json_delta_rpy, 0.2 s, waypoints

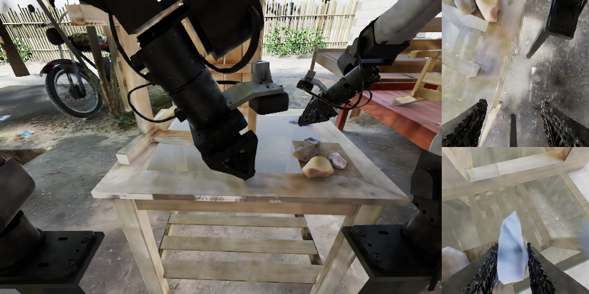R 368 -246 63, 27 58 -77, 89 -45 -3, 36. L 80 -26 127, 11 -47 -88, -97 -23 0, 69. Camera -172 2 304, 85 0 -52, -1 -100 -1

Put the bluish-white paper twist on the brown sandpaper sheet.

{"right": {"position": {"x": -48.8, "y": -55.4, "z": 4.6}, "rotation": {"roll": -0.3, "pitch": -1.2, "yaw": -4.0}, "grip": 0.34}, "left": {"position": {"x": -0.1, "y": 0.4, "z": -0.2}, "rotation": {"roll": 0.2, "pitch": -0.4, "yaw": -0.2}}}
